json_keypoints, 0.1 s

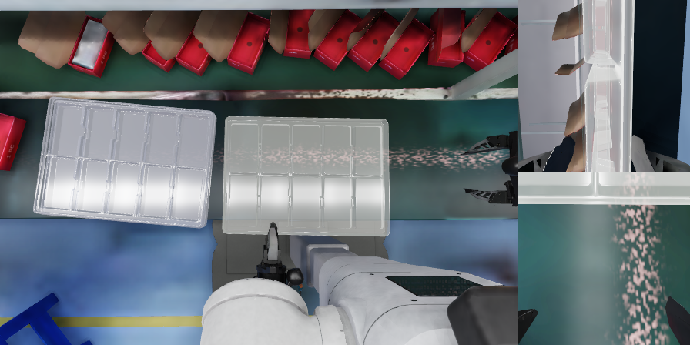R 216 -275 128, 1 47 -88, 100 -2 0, 82. L 89 155 17, 100 -3 -1, -1 0 -100, 39. Camera 156 194 870, 8 0 -100, -1 -100 0
{"right": {"points": [213.9, -332.1, 233.9, 164.5, -274.2, 128.0, 266.7, -276.7, 128.3]}, "left": {"points": [-31.4, 159.2, 18.2, 88.4, 155.4, -12.2, 88.8, 155.3, 47.0]}}

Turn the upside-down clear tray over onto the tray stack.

{"right": {"points": [214.0, -332.2, 233.9, 164.5, -274.3, 128.1, 266.6, -276.7, 128.2]}, "left": {"points": [-29.1, 159.3, 44.5, 90.7, 155.3, 19.9, 91.0, 155.2, 67.7]}}
